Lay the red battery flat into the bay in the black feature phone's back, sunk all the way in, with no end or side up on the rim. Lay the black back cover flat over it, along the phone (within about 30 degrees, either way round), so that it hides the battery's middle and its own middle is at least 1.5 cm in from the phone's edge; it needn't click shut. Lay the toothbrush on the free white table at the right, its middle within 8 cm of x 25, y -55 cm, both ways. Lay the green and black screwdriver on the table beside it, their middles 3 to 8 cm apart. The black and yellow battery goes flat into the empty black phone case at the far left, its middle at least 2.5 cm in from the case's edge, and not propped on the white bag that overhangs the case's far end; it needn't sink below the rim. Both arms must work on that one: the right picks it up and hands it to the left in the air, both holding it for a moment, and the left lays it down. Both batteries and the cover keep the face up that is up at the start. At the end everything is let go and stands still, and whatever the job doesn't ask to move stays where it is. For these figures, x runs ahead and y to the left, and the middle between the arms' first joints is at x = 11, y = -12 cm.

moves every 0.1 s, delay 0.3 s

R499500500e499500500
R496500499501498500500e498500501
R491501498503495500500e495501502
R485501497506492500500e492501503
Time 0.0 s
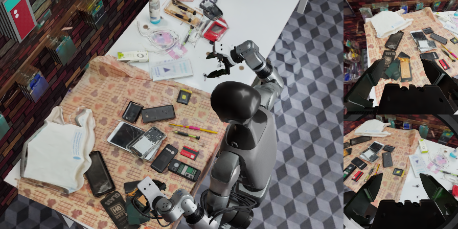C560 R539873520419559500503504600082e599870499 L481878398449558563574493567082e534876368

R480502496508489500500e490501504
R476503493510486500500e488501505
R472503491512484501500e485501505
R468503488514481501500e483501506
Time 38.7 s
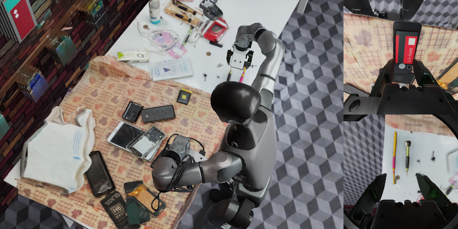C560 R572898538497600491405500530065e592832508 L515916435502600496460497408038e500849397

L498500500
L498500500
hold
L499500500500500501514
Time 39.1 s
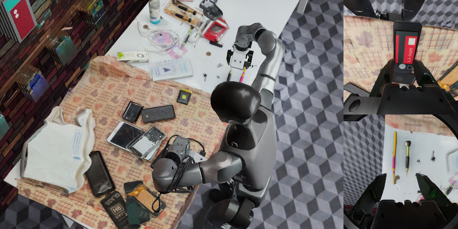C560 R572898538497600491405500530065e592832508 L516916435503600497459498409038e500849396

L499500500500500501511
L499500500500500501508
hold
hold
hold
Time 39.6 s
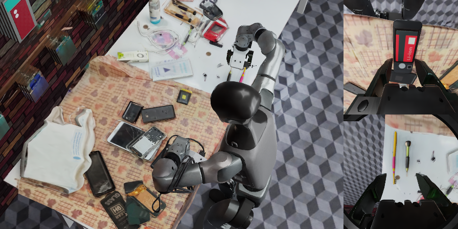C560 R572898538497600491405500530065e592832508 L516916435502600497460498409048e500849396

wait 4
L500491500
L500482500
L498484504500492499500
L498491508500484497500
L495497511500478497500
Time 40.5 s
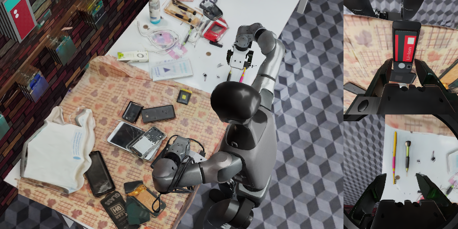C560 R572898538497600491405500530065e592832508 L515914435501600497459497409048e500848396

L493498512500475497500
L492498512500475498500
L492498511500474498500
L492498512500474498506
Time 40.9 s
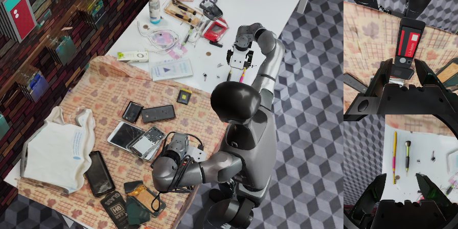C560 R572897538497600491405500530065e592832508 L514912438504600497478498402048e500848396

L492498512500474497506
L491498512501475497505
L491498512501475498500
L491498512502475498500
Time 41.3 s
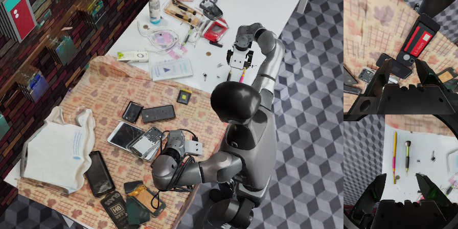C560 R572897538497600491405500530065e592832508 L512912441507600497507497400053e500850399

L491498513502475498500
L490497513502474498500
L490497514502474499500
L491498513502474499500
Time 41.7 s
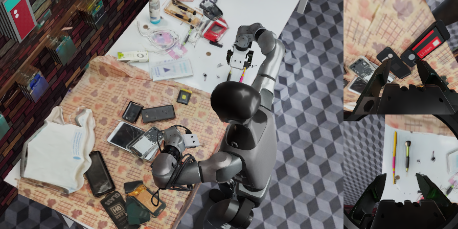C560 R572897538497600491405500530065e592832508 L509912444510600500534496406055e500852401

L491498512502475499500
L492498509502483499500
L492498508502485499506
L493498508502485499506
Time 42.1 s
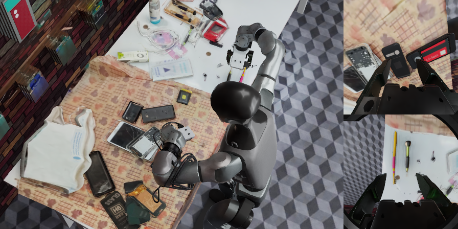C560 R572897538497600491405500530065e592832508 L507913448511599503559496420055e500854404

L494498509502484499500
L495497507502489500500
L495499506501491500500
L495501506501491500500
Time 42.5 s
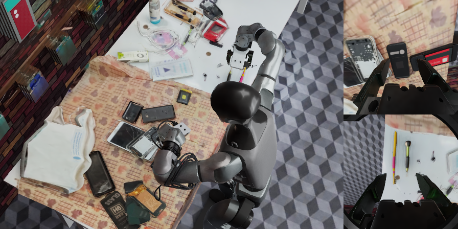C560 R572897538497600491405500530065e592832508 L505913450511599506572496431060e500856405

L496502507502490499500
L496501506502491500500
L497499505502495500500
L497498504
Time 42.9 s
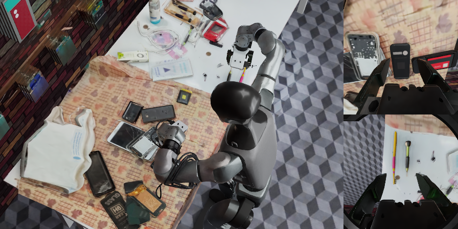C560 R572897538497600491405500530065e592832508 L504914451510599507579496438060e501858407

L498498502
L498498502
L498497502
L498497503
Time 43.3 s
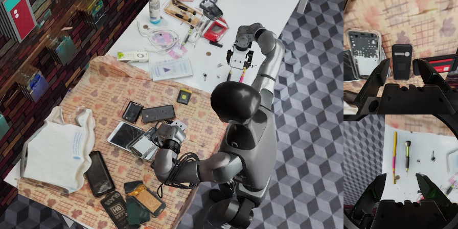C560 R572897538497600491405500530065e592832508 L504914452510599508581497441060e501859407

L499498502
L498498502
L499498501
hold
hold
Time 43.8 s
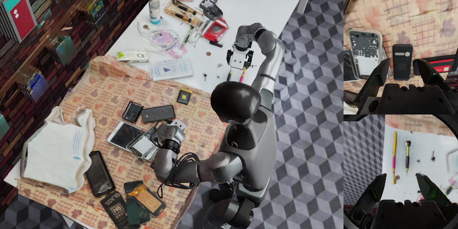C560 R572897538497600491405500530065e592832508 L504914452510599509581497442060e501859407

hold
L500502501
L500505501
L500506502
L501508501
L501508500
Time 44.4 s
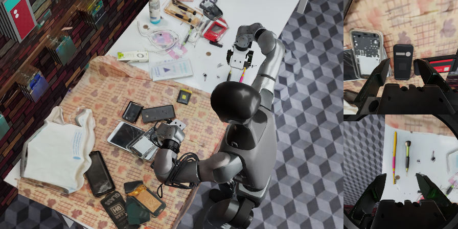C560 R572897538497600491405500530065e592832508 L503914452510599510581497442060e501859407

L500508499
L499508499
L500509500
L499508500
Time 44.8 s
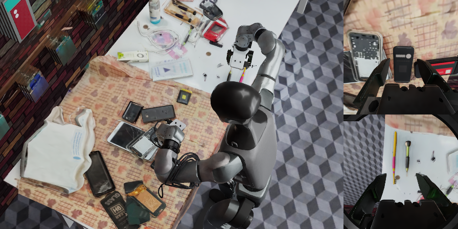C560 R572897538497600491405500530065e592832508 L504916453511599510581497442060e502860408

L499508500
L499508499
L499508499
L498508498
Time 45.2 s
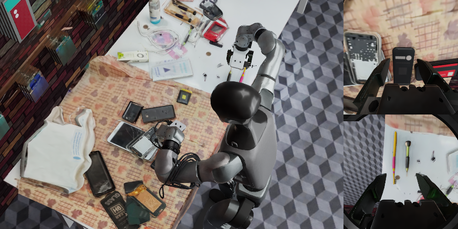C560 R572897538497600491405500530065e592832508 L504918453511599510581497442060e502861408

L498508497
L498507498
L500500500500500500500
L500500500
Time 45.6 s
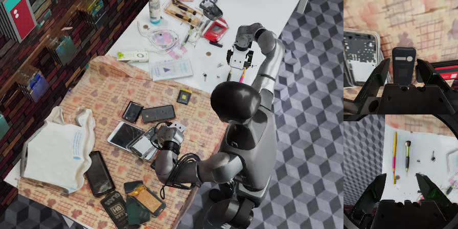C560 R572897538497600491405500530065e592832508 L504920453511599510581497442060e502862408

hold
hold
L500501500500500500480
L500501500500500500480
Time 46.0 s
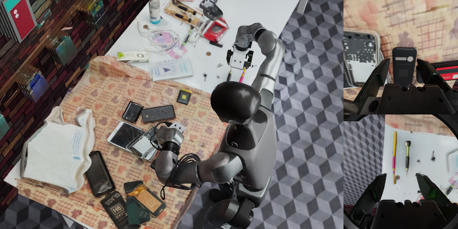C560 R572897538497600491405500530065e592832508 L504920453511599510581497442060e502862407

L500500500500500500488
L500500500500501500489
L500501500500501500489
L500501500500500500489
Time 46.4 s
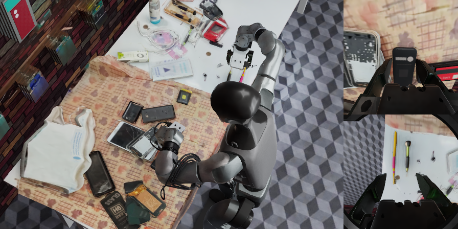C560 R572897538497600491405500530065e592832508 L504920453511599510582497442052e502862407

hold
hold
hold
hold
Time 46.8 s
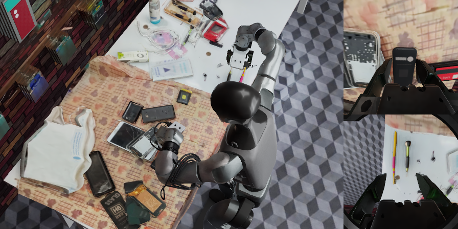C560 R572897538497600491405500530065e592832508 L504920453511599510581497442052e502861407

L501487500
L500474499
L506473498500508500490
L512482497500515499490
L516492495500522499490
L516497494500523499490
L515498494500524500490
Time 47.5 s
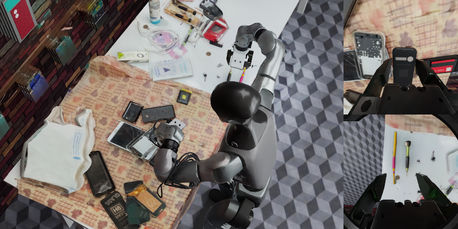C560 R572897538497600491405500530065e592832508 L504913453511599510577498437052e501858407

L515499495500524500490
L514499495500524500490
L514500495500524500490
L514500495500524501490
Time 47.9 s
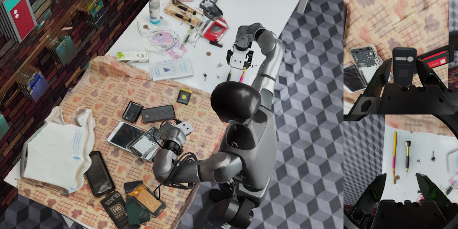C560 R572897538497600491405500530065e592832508 L510912451514599506558497418052e500855405

L514500494499524501490
L514500494499524501490
L514500493499524500490
L514501493500524500490
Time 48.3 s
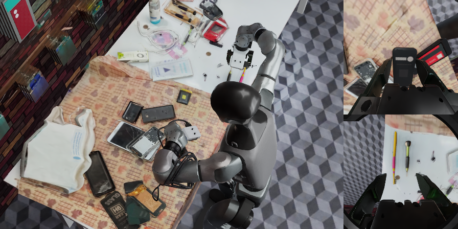C560 R572897538497600491405500530065e592832508 L515912450515599502533497406052e500854405

L513501494500523500490
L509500495500515500490
L508500496499513500490
L508500496499512500490
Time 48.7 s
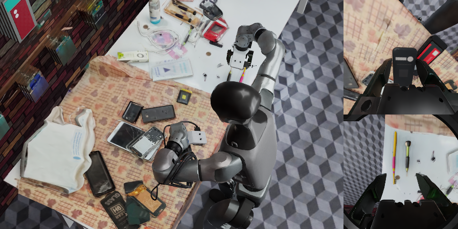C560 R572897538497600491405500530065e592832508 L519912448516599498506497400052e500853405

L507500496500513501490
L506500497500511501490
L506500497500511500490
L506500497499511500490
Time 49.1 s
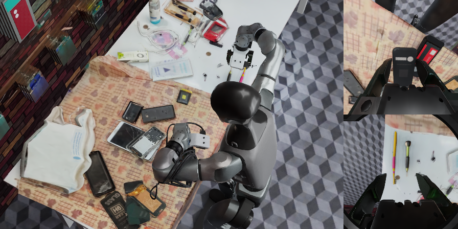C560 R572897538497600491405500530065e592832508 L522912447515599496492497400052e500852406

L506500496499511500490
L504500497499507500490
L502500498499503500490
hold
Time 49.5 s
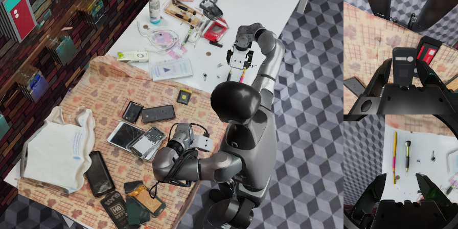C560 R572897538497600491405500530065e592832508 L524912446514599494479497402052e500852407

hold
hold
hold
L500500492500502500490
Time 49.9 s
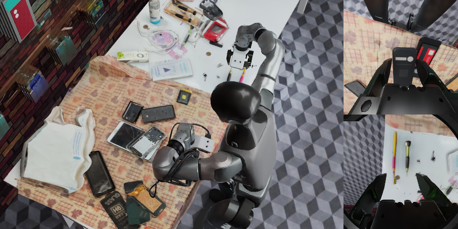C560 R572897538497600491405500530065e592832508 L525913446514599494476497403052e500852407

L501501486
L503502480501504501490
L505504477501505500490
L505504475500506500490
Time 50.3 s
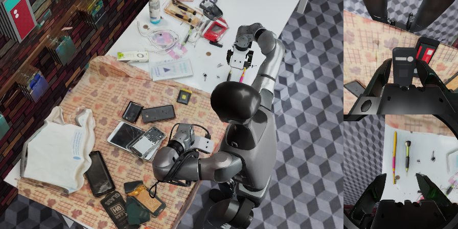C560 R572897538497600491405500530065e592832508 L524912444514599493476496403052e500851405

L505504474500506500490
L505504479500505500490
L505503483500504500490
L505504491500503499490
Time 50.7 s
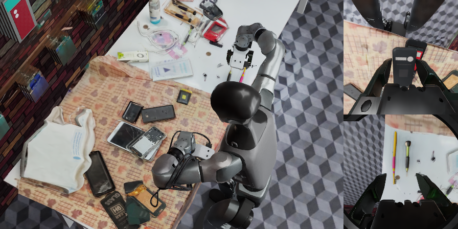C560 R572897538497600491405500530065e592832508 L525913436512599493471497404052e500850399

L504506494
L503507497
L501506498
L501504499
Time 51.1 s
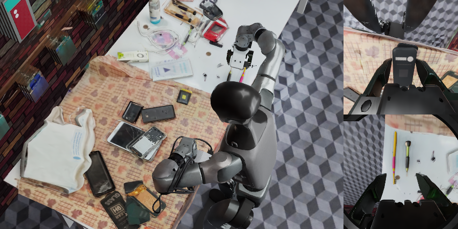C560 R572897538497600491405500530065e592832508 L526914432512599493468497405052e500850396

L501503498
L502502498500500499514
L502502498500500499511
L502502498500500499507
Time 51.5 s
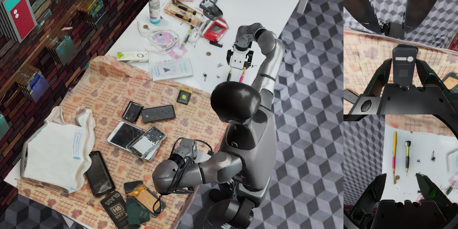C560 R572897538497600491405500530065e592832508 L525915432512599493467497406052e500850396

L501501498
hold
hold
L500496500
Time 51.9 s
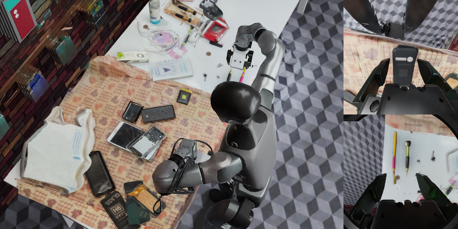C560 R572897538497600491405500530065e592832508 L526916432512599493467498406062e500851395

L500492500
L501486500
L502481501
L502486501
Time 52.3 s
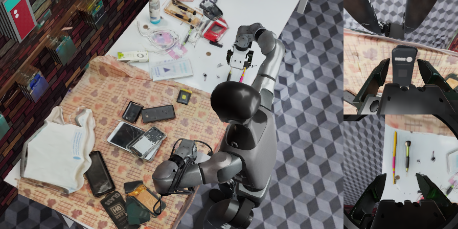C560 R572897538497600491405500530065e592832508 L525915431512599494467498406062e500850395

L502492500
L502497500
L501498500
hold
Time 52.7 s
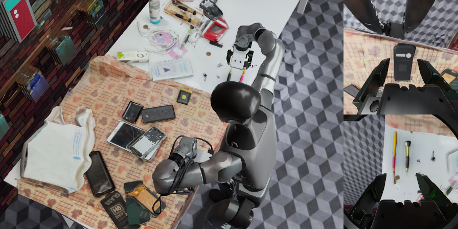C560 R572897538497600491405500530065e592832508 L525911432512599494467498406062e500848394

hold
hold
hold
hold
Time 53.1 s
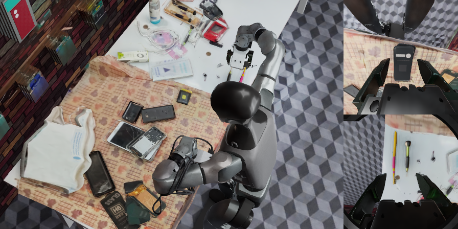C560 R572897538497600491405500530065e592832508 L526911432512599494467498406062e500847394

hold
R488503496
R476506492
R464509488499499500500
R461510487
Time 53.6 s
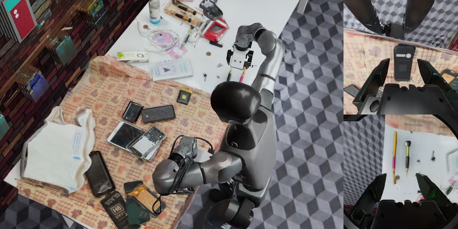C560 R571898538497600492405500530065e592832509 L526910432512599493467498406062e500847394

R461509487498499500500
R462508488
R460509487
R460508487499500501500
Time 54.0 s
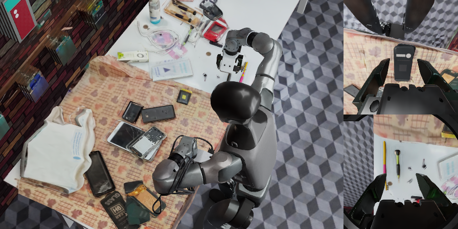C560 R559901533497599490404500529065e589834510 L526910432512599493467498406062e500847394

R460508487
R460507488
R460507490500500501500
R461507490
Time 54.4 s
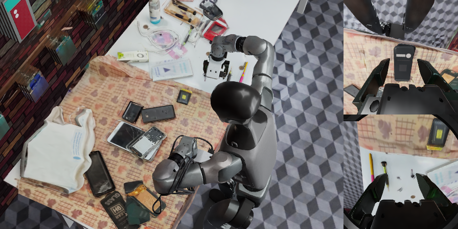C560 R546905528497599488404501529065e582838512 L526910432512599493467498406062e500847394

R463506491500500501500
R467504492
R472503494500500502500
R481500497
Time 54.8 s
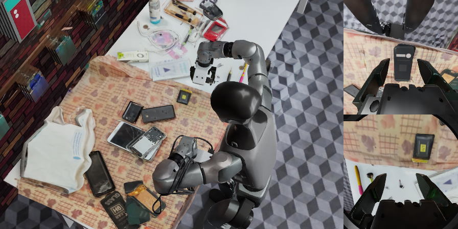C560 R533908523497599486404501529065e574843512 L526910432512599493467498406062e500847394

R484500498
R484500497
R483501496
R485500497
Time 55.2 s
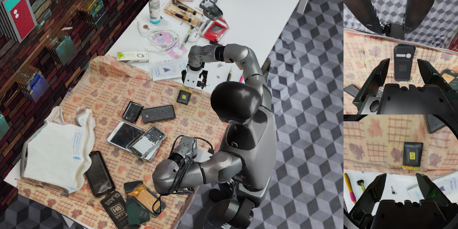C560 R528910522497599486404501530065e568846511 L526910432512599493467498406062e500847394

R486500497
R487499497
R487499497
R487499497500499502500
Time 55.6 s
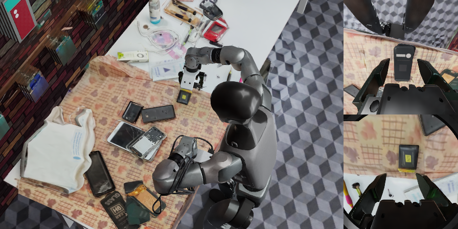C560 R524912521497599486405501530065e565848510 L526910432512599493467498406062e500847394

R488498496
R491497497
R492496498
R492496498
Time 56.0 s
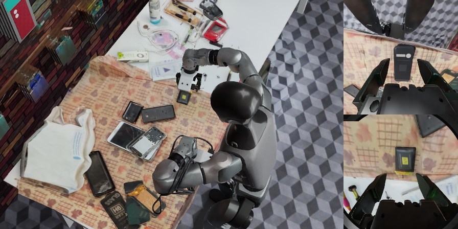C560 R522913520497599486405501530065e563849509 L526910432512599493467498406062e500847394

R493496498
R493495497
R495497497
R497498499
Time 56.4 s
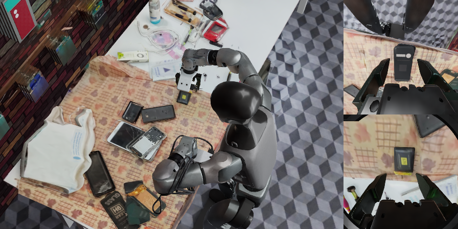C560 R521913520496599486405501530065e562850509 L526910432512599493467498406062e500847394

hold
hold
hold
hold
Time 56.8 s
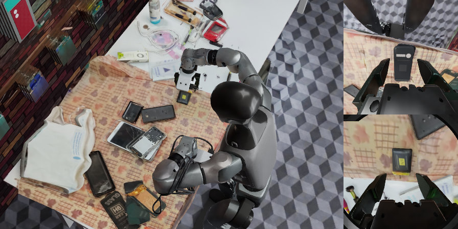C560 R520912520495599486404500529065e562849509 L526910432512599493467498406062e500847394

R499503499
R499505498
R499506498
R500507500
R501509501
R502510501
R503510501
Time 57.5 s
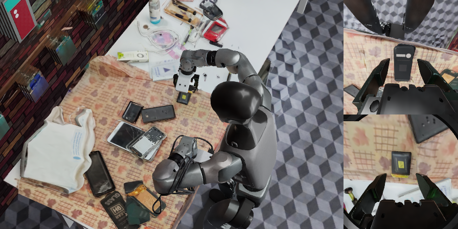C560 R519913519495599486404500528065e561850508 L526910432512599493467498406062e500847394

R503510501500501499500
R503509501
R503509502
R504510503
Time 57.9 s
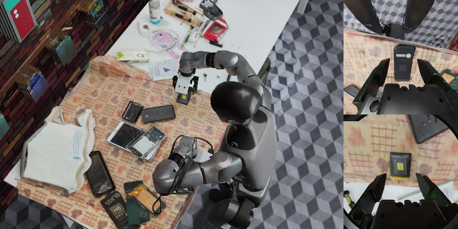C560 R519916518495599485404499528065e560852507 L526910432512599493467498406062e500847394

R504510502
R505510504
R505509504
R505507504500500498472
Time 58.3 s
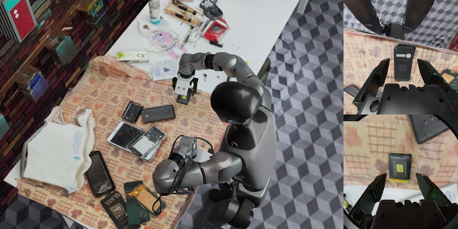C560 R519918518495599485404500529065e559853506 L526910432512599493467498406062e500847394

R505505504500501498472
R500500500500500500483
R500500500500500500489
R501501500500500500489
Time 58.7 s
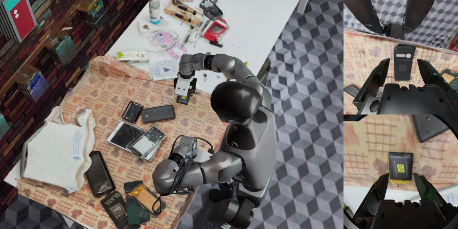C560 R519919519496599485404500528050e558855506 L526910432513599493467498406062e500847394

R501501501500500500489
R501501501
R502501502
R502501502
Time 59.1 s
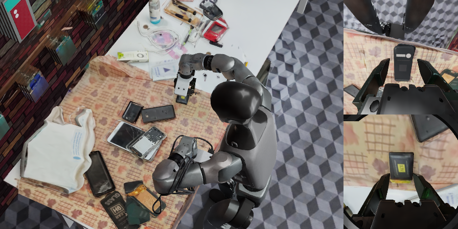C560 R518919519495599485404500528050e557855505 L526910432513599493467498406062e500847394

R502501501
R501493501
R502485501
R501486499500508499490
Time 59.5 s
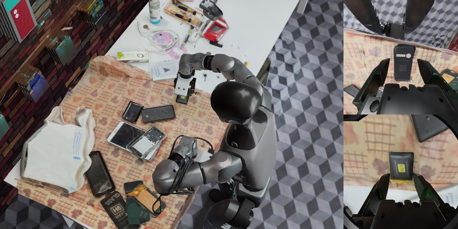C560 R518919519495599485404500527050e558854506 L526910432513599493467498406062e500847394

R500492496500516500490
R498497494499522500490
R499498496499524501490
R500500496499524500490
